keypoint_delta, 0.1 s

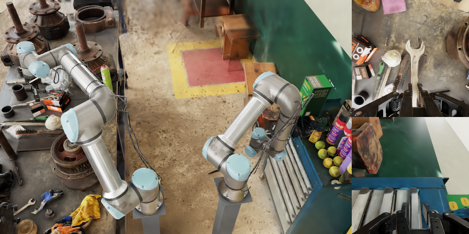R 668 1526 1340, 74 0 68, 0 -100 0, 36. L -717 1147 1191, -12 99 -6, 38 -1 -92, 13. Camera 2138, 0 73 68, 100 0 0

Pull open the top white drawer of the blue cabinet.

R502501502501497500501506501 L500500500495500512505500488
